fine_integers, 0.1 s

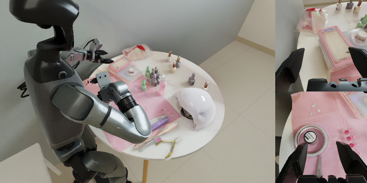R 156 25 80, 21 64 -73, 95 -31 0, 51. L 307 248 84, 89 -16 -42, -17 -98 1, 81. Camera -37 -431 626, 42 52 -74, 78 -63 0
15563,2456,7974,-20892,-15220,-8192,5103,30697,24836,8363,25523,-2116,16341,8100

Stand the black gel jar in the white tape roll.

16232,1478,8818,-20849,-14834,-8521,5204,30682,24863,8378,25517,-2136,16352,8178
